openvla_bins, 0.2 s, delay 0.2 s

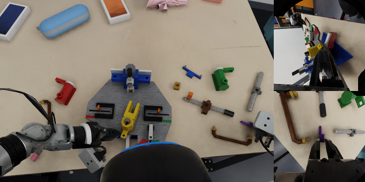R 373 110 711, -30 -6 95, 45 -89 9, 14. L -55 119 621, 79 7 61, -56 51 65, 0. Camera 696, 0 -46 -89

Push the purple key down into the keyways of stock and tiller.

128 129 128 128 128 128 0 132 129 128 128 128 128 0
